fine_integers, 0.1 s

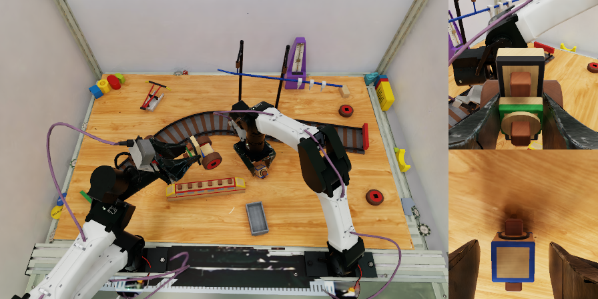R 302 -77 27, -3 -1 -100, 51 -86 -1, 55. L 199 111 313, 49 -83 26, -86 -50 0, 31. Camera -178 10 953, 51 3 -86, 2 -100 -2
30215,-7712,2675,30298,8260,-513,5542,19861,11102,31308,13376,-7690,17465,3115

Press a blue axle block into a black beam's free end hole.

30138,-7744,2667,30299,8261,-508,1804,19858,11103,31328,13359,-7693,17479,1900
